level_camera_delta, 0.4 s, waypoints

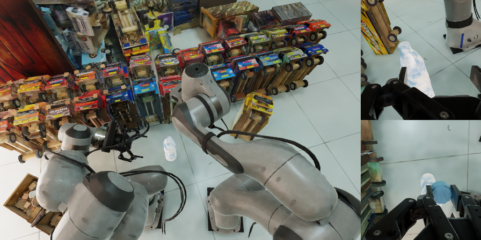R 47 789 410, 0 100 0, 18 0 -98, 30. L -158 877 339, 93 36 -6, -16 24 -96, 87. Camera 1142, 0 88 48, 100 0 0

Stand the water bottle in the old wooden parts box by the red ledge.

R417518480500445501470 L528548535471480469500
